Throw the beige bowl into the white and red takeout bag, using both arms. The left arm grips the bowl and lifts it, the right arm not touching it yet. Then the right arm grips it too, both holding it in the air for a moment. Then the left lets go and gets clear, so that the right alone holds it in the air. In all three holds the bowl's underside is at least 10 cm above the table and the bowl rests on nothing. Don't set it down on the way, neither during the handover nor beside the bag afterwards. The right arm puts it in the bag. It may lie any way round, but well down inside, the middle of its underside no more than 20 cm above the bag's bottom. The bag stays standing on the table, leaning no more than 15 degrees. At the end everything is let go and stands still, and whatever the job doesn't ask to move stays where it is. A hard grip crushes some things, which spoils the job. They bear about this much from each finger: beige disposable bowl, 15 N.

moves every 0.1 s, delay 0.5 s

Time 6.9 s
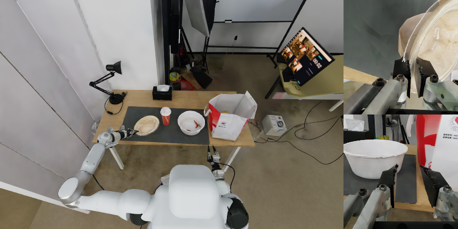C551 R572757390495503600600496505033e595764225 L434764420558559557558422521010e381703289

R498471515498495501500 L534472498511507503500
R499470516498495502500 L532474500509506502500
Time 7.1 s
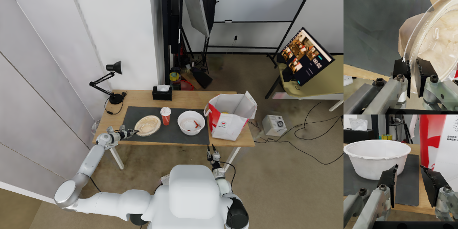C551 R572755392493505600600497508033e598764228 L438758418560555558561422512010e380701286

R498468517497494502500 L531477502508505502500
R499467517497494501500e531502548 L532478504508504502500
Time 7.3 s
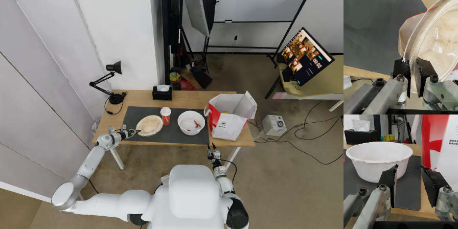C551 R571752393490508599599499510033e601766231 L443753416561553559563422504010e380699284

R499465517498494501500e542492549 L532478505508504502500
R499469517497494500500 L532478505508505502500
